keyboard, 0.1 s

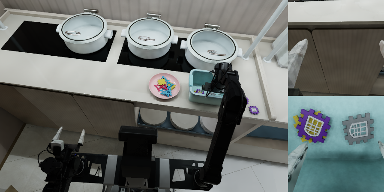R 400 834 541, 4 96 28, 99 0 -16, 99. L -336 782 281, 8 6 100, 99 6 -9, 99. Camera 894, 1 85 52, 100 -1 0

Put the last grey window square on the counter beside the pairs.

R> f1
